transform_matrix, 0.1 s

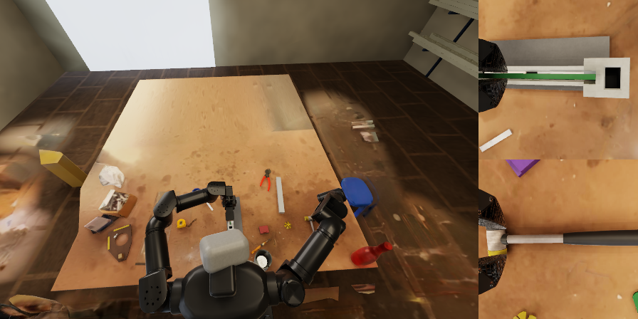R 379 -587 86, 0 17 -99, 1 99 17, 32. L 465 -13 153, 9 1 -100, -3 100 1, 5. Camera -49 -51 1307, 63 -3 -78, -6 -100 -1
right matrix: -1.000 0.006 -0.004 0.379 0.006 0.986 0.167 -0.587 0.005 0.167 -0.986 0.086; gripper: 0.032
left matrix: -0.996 -0.029 0.085 0.465 -0.028 1.000 0.011 -0.013 -0.086 0.009 -0.996 0.153; gripper: 0.005

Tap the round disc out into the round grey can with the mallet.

right matrix: -1.000 0.008 -0.005 0.379 0.007 0.986 0.167 -0.586 0.006 0.167 -0.986 0.086; gripper: 0.033
left matrix: -0.996 -0.027 0.086 0.464 -0.027 1.000 0.008 -0.015 -0.086 0.005 -0.996 0.151; gripper: 0.000
